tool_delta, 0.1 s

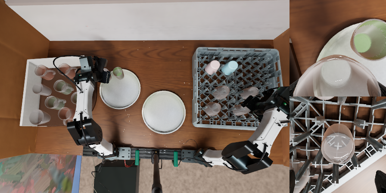R 502 871 108, 11 99 12, 70 1 -71, 81. L -296 890 321, 10 91 41, 97 0 -26, 63. Camera 1042, -6 98 20, 100 6 0

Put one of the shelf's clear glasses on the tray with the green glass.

R500500500500500500501 L477502543500496499490
